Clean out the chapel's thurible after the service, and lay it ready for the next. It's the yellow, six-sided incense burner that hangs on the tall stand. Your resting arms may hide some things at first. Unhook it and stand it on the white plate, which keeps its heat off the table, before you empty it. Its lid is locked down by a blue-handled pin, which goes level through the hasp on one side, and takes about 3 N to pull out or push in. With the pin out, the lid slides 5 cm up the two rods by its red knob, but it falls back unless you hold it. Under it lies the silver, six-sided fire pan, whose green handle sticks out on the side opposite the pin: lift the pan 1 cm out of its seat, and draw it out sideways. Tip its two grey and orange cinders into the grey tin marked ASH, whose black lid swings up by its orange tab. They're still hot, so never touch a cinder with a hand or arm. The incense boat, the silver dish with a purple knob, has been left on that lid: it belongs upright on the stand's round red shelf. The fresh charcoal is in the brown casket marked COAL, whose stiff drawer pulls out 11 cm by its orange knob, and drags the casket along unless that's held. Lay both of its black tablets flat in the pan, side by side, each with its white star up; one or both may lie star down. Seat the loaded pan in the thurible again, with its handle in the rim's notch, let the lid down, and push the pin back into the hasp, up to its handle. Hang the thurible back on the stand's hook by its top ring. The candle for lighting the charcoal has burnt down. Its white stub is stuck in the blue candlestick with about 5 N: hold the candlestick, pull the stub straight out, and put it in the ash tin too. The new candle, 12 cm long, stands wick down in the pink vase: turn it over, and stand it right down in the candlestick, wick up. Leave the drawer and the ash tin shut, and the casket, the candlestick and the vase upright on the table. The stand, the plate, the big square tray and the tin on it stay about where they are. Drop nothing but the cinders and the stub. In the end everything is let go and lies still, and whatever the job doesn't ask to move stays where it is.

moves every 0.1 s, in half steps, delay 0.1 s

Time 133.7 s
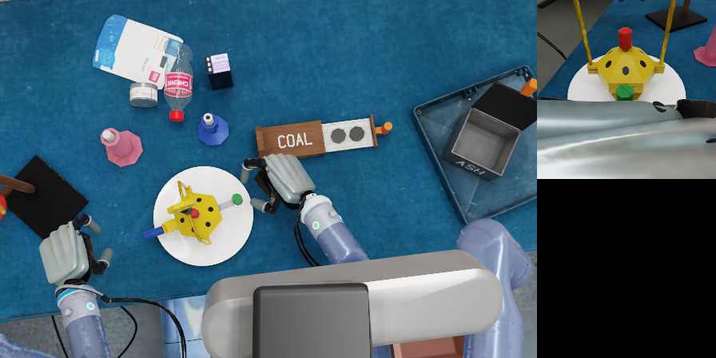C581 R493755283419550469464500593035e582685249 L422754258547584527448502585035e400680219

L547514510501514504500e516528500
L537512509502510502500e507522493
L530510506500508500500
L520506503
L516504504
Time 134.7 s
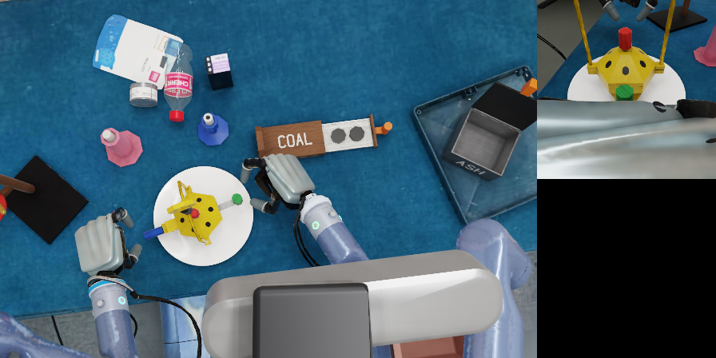C581 R493755283419550469464500593035e582685249 L436758260546587519462500592035e405688220

L512504503
L510502501
L504500501
hold
hold
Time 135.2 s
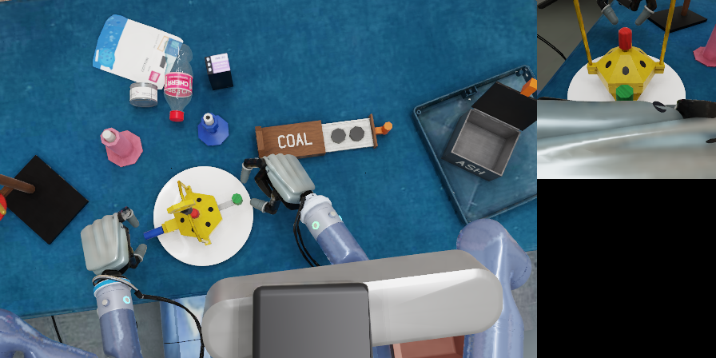C581 R493755283419550469464500593035e581685249 L438759261546587518463500593035e406690220

R485508494 L507512505
R473516489 L513524508
R475512489 L516520504
R481508494 L514518504500502498500
R482508496 L513520506
R481510492 L514520504
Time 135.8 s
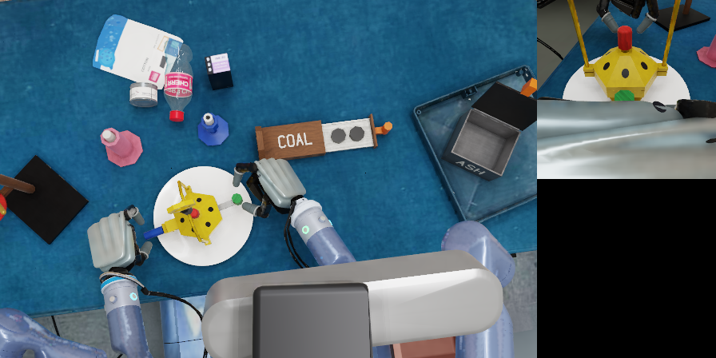C581 R488758281419550469464500593035e577689249 L440764262546587519463499593035e409692220

R486506496 L512514502e502514488
R492502499 L508512501e500512488
L508512501
L510512503
L510512503
